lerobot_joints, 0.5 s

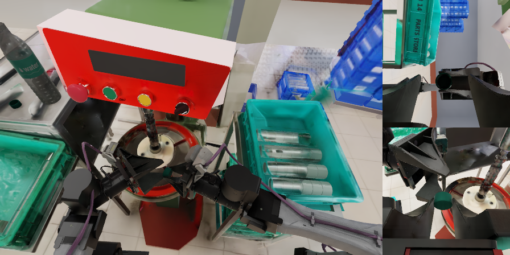R joints 67 80 63 16 1 0, 189 122 320, 41 91 -2, 91 -41 0, 29. L joints -1 34 33 1 48 -90, 203 153 317, 65 -76 1, -2 -1 100, 80. Camera -48 70 805, 64 -1 -77, 2 -100 3
{"right_j1.pos": 66.9, "right_j2.pos": 80.4, "right_j3.pos": 63.1, "right_j4.pos": 16.2, "right_j5.pos": 1.1, "right_j6.pos": 0.1, "right_grip.pos": 33, "left_j1.pos": -1.2, "left_j2.pos": 33.6, "left_j3.pos": 32.8, "left_j4.pos": 1.5, "left_j5.pos": 48.0, "left_j6.pos": -89.7, "left_grip.pos": 92}

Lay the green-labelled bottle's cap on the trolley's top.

{"right_j1.pos": 66.9, "right_j2.pos": 80.4, "right_j3.pos": 63.1, "right_j4.pos": 16.2, "right_j5.pos": 1.1, "right_j6.pos": 0.1, "right_grip.pos": 0, "left_j1.pos": -0.8, "left_j2.pos": 33.9, "left_j3.pos": 31.2, "left_j4.pos": 2.0, "left_j5.pos": 48.4, "left_j6.pos": -90.0, "left_grip.pos": 92}
